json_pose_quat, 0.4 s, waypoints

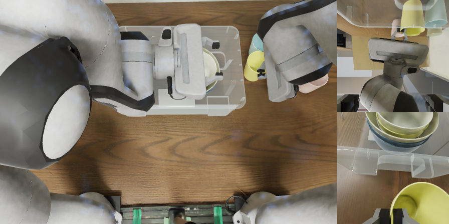R 415 -254 120, 11 37 -92, 99 4 13, 4. L 383 -93 255, 3 -100 0, 100 3 0, 76. Camera 30 38 891, 32 -1 -95, 0 -100 1
{"right": {"position": [0.415, -0.254, 0.120], "rotation": [0.091, -0.672, -0.714, -0.176], "gripper": 0.004}, "left": {"position": [0.383, -0.093, 0.255], "rotation": [0.510, 0.491, 0.507, -0.491], "gripper": 0.076}}

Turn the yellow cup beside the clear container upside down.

{"right": {"position": [0.376, -0.297, 0.230], "rotation": [0.093, -0.672, -0.714, -0.174], "gripper": 0.000}, "left": {"position": [0.386, -0.167, 0.255], "gripper": 0.078}}
